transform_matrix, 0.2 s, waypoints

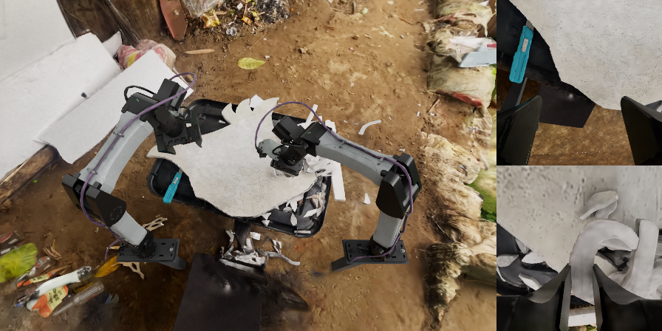R 257 -100 118, 5 32 -95, 97 -22 -2, 22. L 294 245 233, 30 -9 -95, 20 -97 15, 87. Camera -150 19 961, 46 3 -89, 1 -100 -2
right matrix: 0.220 0.974 0.051 0.257 0.921 -0.224 0.318 -0.100 0.321 -0.023 -0.947 0.118; gripper: 0.022
left matrix: 0.934 0.198 0.296 0.294 0.234 -0.968 -0.090 0.245 0.269 0.154 -0.951 0.233; gripper: 0.087

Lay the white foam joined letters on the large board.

right matrix: -0.057 0.998 -0.023 0.217 0.950 0.062 0.306 -0.061 0.307 -0.005 -0.952 0.128; gripper: 0.003
left matrix: 0.915 0.314 0.253 0.304 0.352 -0.928 -0.122 0.185 0.197 0.201 -0.960 0.203
